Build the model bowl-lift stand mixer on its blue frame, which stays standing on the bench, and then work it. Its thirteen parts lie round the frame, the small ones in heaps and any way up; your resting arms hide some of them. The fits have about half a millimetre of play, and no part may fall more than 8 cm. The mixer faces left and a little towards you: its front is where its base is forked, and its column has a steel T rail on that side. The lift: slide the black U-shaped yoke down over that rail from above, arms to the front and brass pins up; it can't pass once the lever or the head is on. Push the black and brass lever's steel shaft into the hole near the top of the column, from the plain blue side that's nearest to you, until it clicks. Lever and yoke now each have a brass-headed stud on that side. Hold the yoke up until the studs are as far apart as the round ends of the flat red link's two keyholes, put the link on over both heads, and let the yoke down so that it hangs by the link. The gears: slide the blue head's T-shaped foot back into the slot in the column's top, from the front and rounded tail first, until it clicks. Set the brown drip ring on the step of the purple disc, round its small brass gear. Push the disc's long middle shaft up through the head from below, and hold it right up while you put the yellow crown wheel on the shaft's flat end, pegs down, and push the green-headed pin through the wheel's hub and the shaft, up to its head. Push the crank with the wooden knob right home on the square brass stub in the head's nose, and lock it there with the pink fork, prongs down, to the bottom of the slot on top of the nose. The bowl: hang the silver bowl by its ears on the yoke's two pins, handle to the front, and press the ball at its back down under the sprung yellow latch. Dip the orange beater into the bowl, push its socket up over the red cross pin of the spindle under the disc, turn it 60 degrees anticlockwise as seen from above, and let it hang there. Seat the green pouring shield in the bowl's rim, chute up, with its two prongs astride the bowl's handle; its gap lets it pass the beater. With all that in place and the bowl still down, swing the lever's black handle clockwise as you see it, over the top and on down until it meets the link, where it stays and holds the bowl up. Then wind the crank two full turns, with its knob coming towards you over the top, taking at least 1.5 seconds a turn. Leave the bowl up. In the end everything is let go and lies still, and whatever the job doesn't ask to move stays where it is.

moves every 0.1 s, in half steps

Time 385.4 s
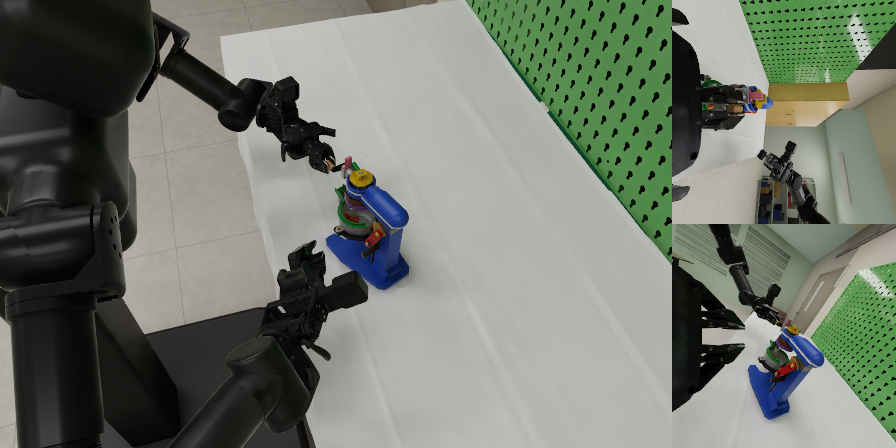C552 R492711401514529595549581468021e441665280 L499712453559497419419501441013e394676513

L509538505
L515534512
L522524516
L525518519
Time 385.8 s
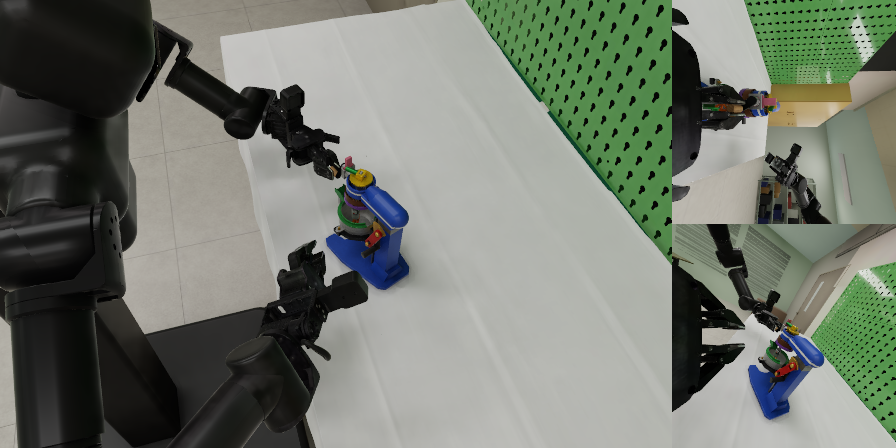C552 R492711401514529595549581468021e441665280 L502718455559498419419500441013e397680509

L529508521
L531500521
L529488521
L527480520
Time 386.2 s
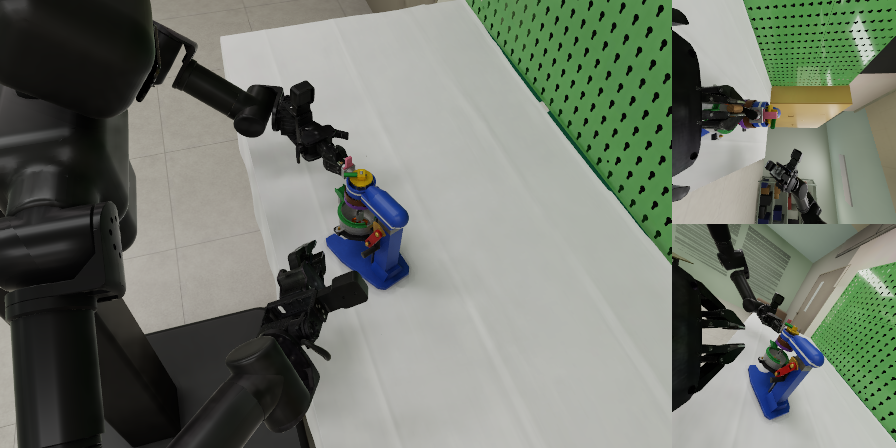C552 R492711401514529595549581468021e441665280 L507718459559498419419500441013e400681508

L520470515
L515464512
L505462504
L498462499e483488513
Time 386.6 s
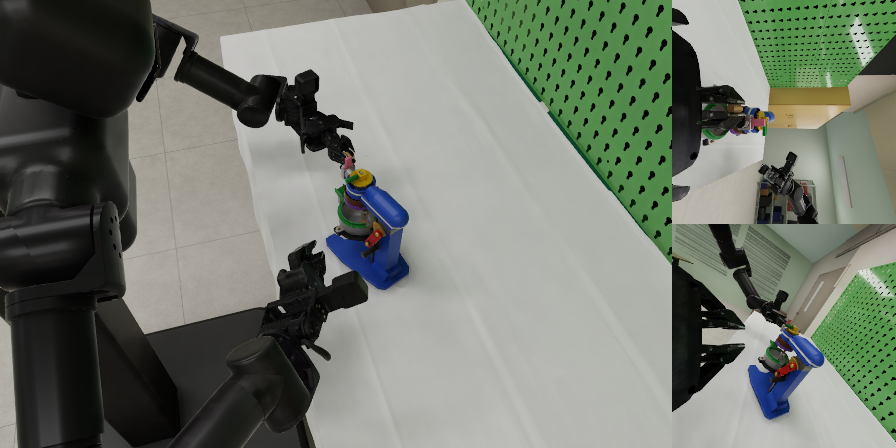C552 R492711401514529595549581468021e441665280 L510711461559498419419500441013e400678511

L487466494
L480470489
L486484491
L494496498
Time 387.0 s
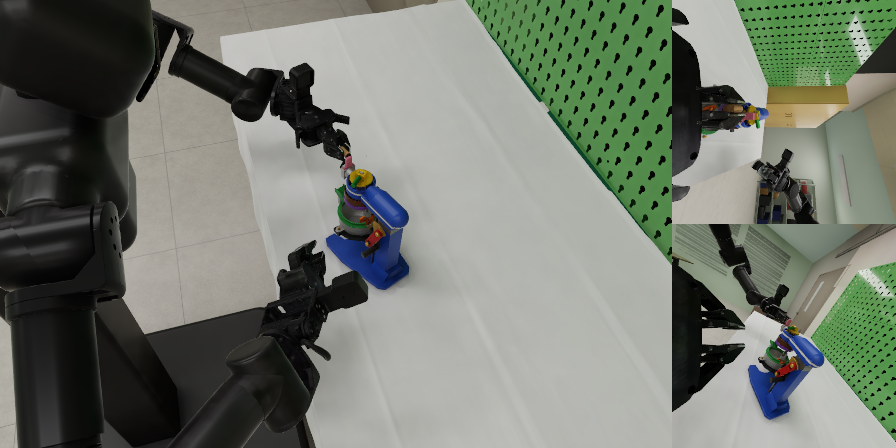C552 R492711401514529595549581468021e441665280 L507706459559498419419500441013e397676513

hold
hold
hold
L500500500499500502516
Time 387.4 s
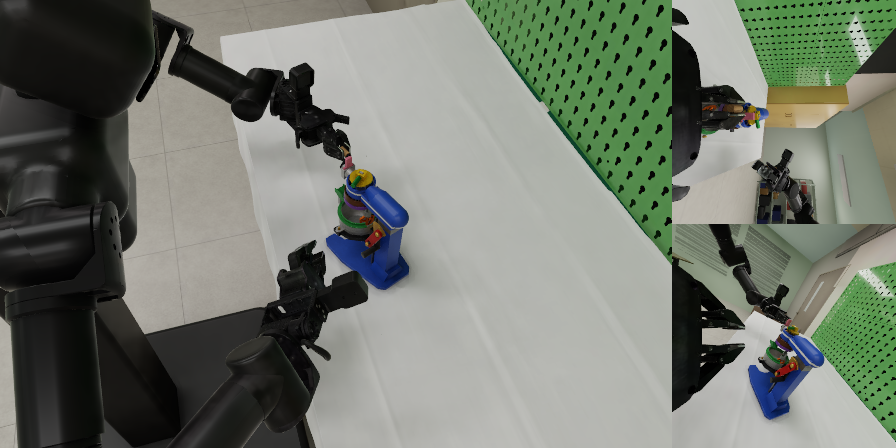C552 R492711401514529595549581468021e441665280 L507706459559498419419500441014e397676513

L500500500499500502516
L500500500500500500512
hold
hold
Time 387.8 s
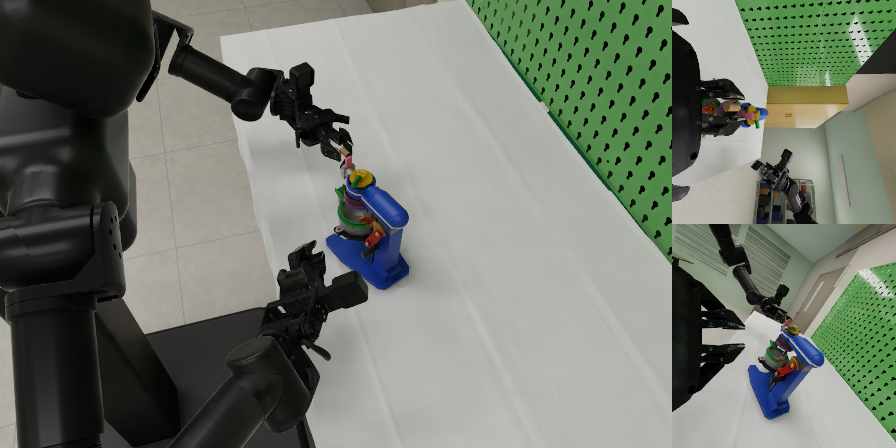C552 R492711401514529595549581468021e441665280 L507706459559498419419500441027e397676513

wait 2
L491502514
L480502527
L471502541
L471504543
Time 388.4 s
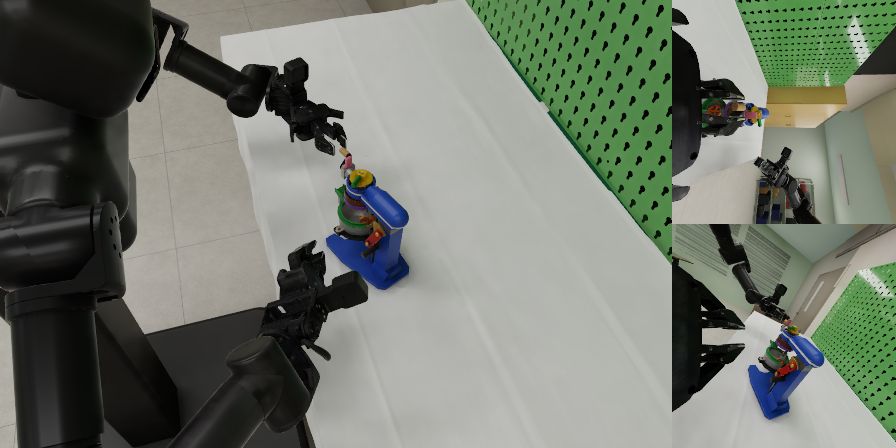C552 R492711401514529595549581468021e441665280 L503706465559497419419500441027e394674515

L475504536
L479504529
L483502524
L487502521
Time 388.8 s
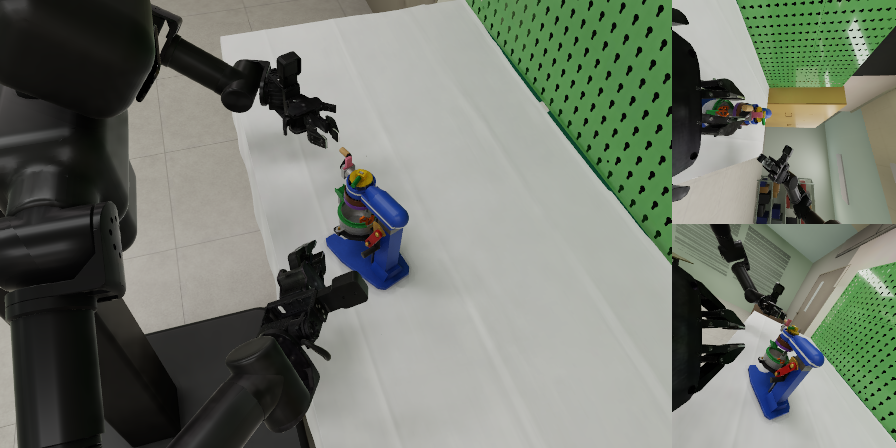C552 R492711401514529595549581468021e441665280 L499706470559498419419499441027e392672516

L488502517
L488502515
L490500516
L491500514
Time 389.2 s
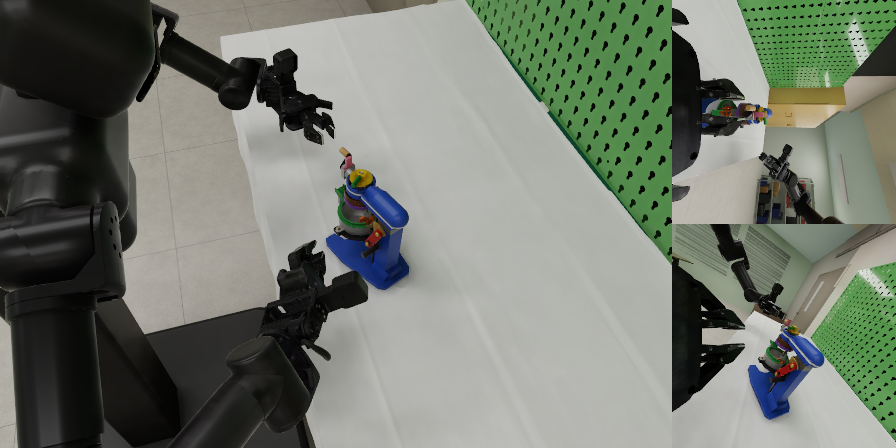C552 R492711401514529595549581468021e441665280 L497706473559498419419499441027e390671517

L491500514
L492500510
L496500507
L499500502
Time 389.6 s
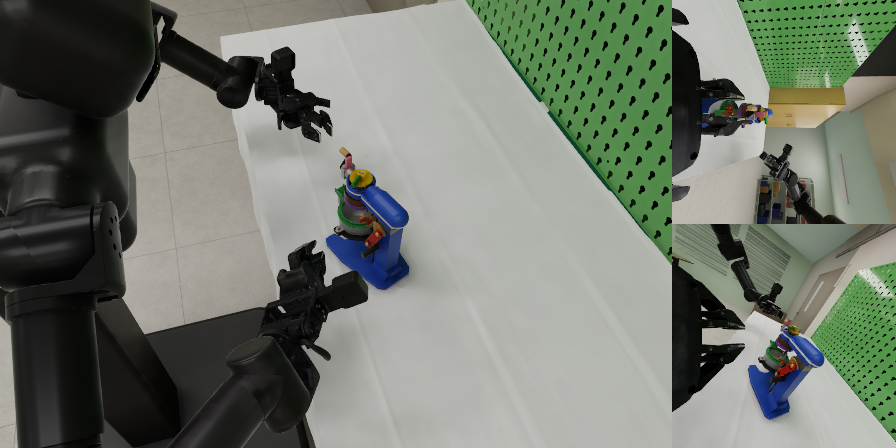C552 R492711401514529595549581468021e441665280 L496707474559498419419499441027e390670517

hold
hold
hold
hold
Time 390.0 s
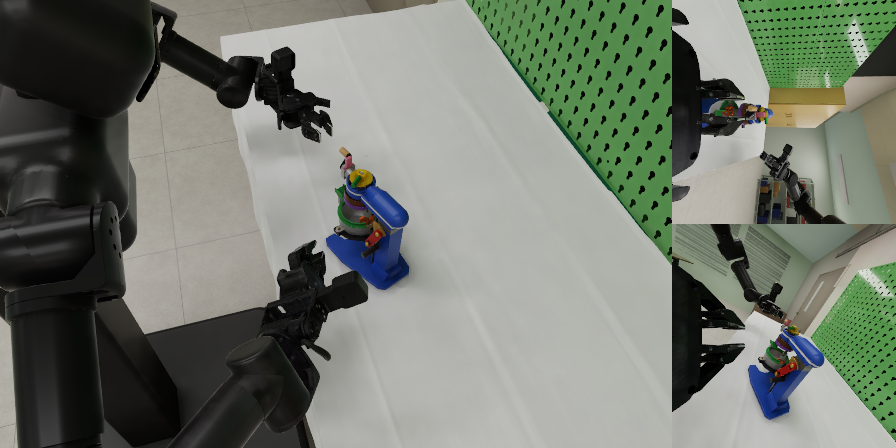C552 R492711401514529595549581468021e441665280 L496707474559498419419499441027e390670517

hold
hold
hold
hold
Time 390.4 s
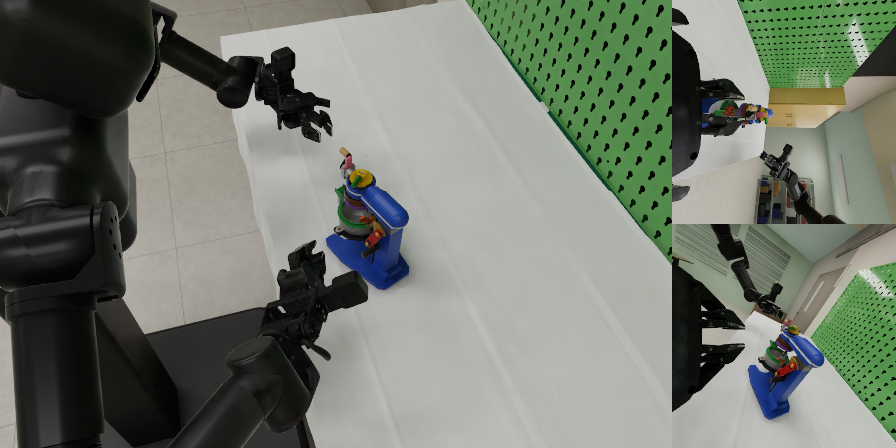C552 R492711401514529595549581468021e441665280 L496707474559498419419499441027e390670517

hold
hold
hold
hold
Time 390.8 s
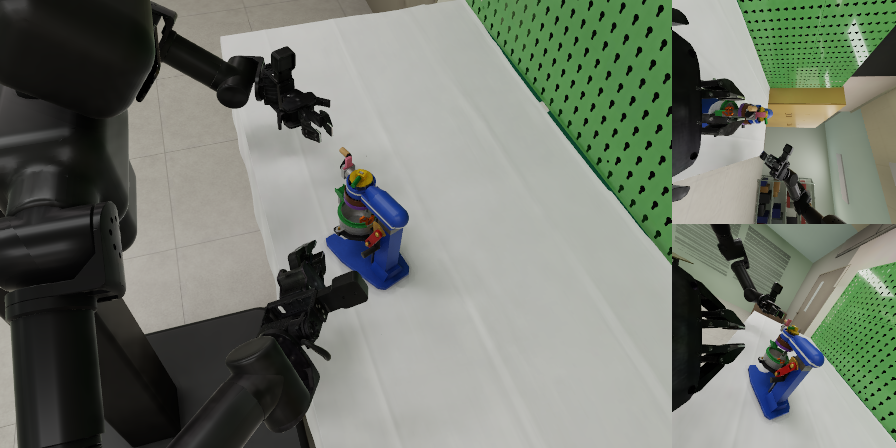C552 R492711401514529595549581468021e441665280 L496707474559498419419499441027e390670517

done
